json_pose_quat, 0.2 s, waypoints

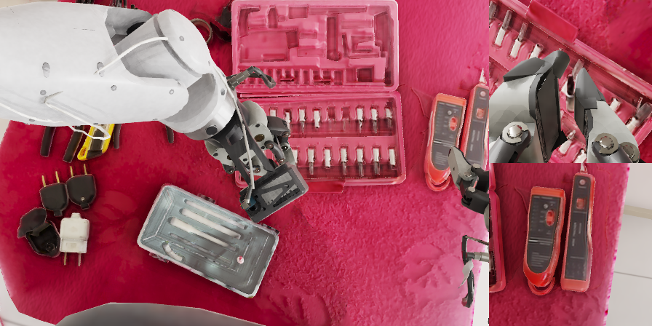R 450 -230 163, 80 15 -59, 18 -98 0, 121. L 374 15 90, -10 -61 -78, -68 62 -40, 3. Camera 197 8 956, 19 6 -98, 29 -96 0
{"right": {"position": [0.450, -0.230, 0.163], "rotation": [0.041, -0.887, -0.080, -0.453], "gripper": 0.121}, "left": {"position": [0.374, 0.015, 0.090], "rotation": [0.164, 0.331, -0.884, 0.286], "gripper": 0.003}}

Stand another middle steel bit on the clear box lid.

{"left": {"position": [0.355, 0.026, 0.095], "rotation": [0.197, 0.355, -0.861, 0.306], "gripper": 0.000}}
